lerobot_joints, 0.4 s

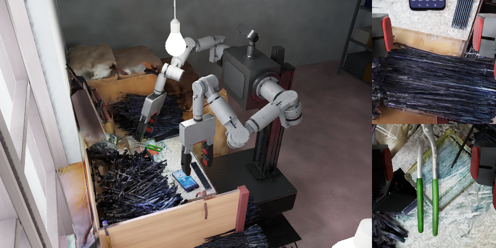R joints 2 114 147 29 104 -68 -80, 604 -116 119, 30 -9 -95, -70 -69 -16, 106. L joints -157 -80 139 -94 -64 126 12, 435 318 167, 0 3 -100, -99 -14 0, 106. Camera 922 1469 1288, -29 -77 -56, -94 35 0
{"right_j1.pos": 2.4, "right_j2.pos": 113.6, "right_j3.pos": 146.7, "right_j4.pos": 29.5, "right_j5.pos": 103.9, "right_j6.pos": -68.4, "right_j7.pos": -80.3, "right_grip.pos": 100, "left_j1.pos": -156.9, "left_j2.pos": -79.7, "left_j3.pos": 139.2, "left_j4.pos": -93.8, "left_j5.pos": -63.9, "left_j6.pos": 126.4, "left_j7.pos": 12.4, "left_grip.pos": 100}

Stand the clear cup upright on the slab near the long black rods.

{"right_j1.pos": 8.6, "right_j2.pos": 101.8, "right_j3.pos": 146.1, "right_j4.pos": 45.1, "right_j5.pos": 107.0, "right_j6.pos": -58.7, "right_j7.pos": -77.1, "right_grip.pos": 100, "left_j1.pos": -156.9, "left_j2.pos": -79.7, "left_j3.pos": 139.2, "left_j4.pos": -93.8, "left_j5.pos": -63.9, "left_j6.pos": 126.4, "left_j7.pos": 12.4, "left_grip.pos": 100}
